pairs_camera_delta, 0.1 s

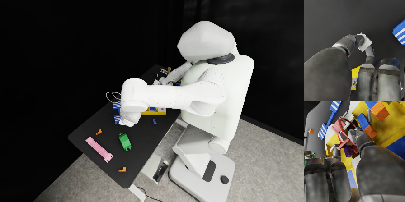R -55 -27 1177, -97 15 20, 3 -72 70, 30, tips -46 -77 197, -45 -117 199, -24 -79 96, -4 -83 91, 16 -88 80. L -168 162 1036, -32 70 64, -22 -71 66, 9, tips -40 85 192, -41 102 192, -25 76 100, -5 79 94, 14 83 85. Camera 935, 0 -67 -74

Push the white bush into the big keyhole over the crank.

R: position x=+0 y=+0 z=+0 rotation rx=+0.0 ry=+0.1 rz=+0.0 grip=-15 thumb thumb_x=+0 thumb_y=+0 thumb_z=+0 index index_x=+0 index_y=+0 index_z=+0 ring ring_x=+0 ring_y=+0 ring_z=+0 little little_x=+0 little_y=+0 little_z=+0 | L: position x=+4 y=-1 z=+3 rotation rx=+0.0 ry=+0.8 rz=-9.5 grip=-9
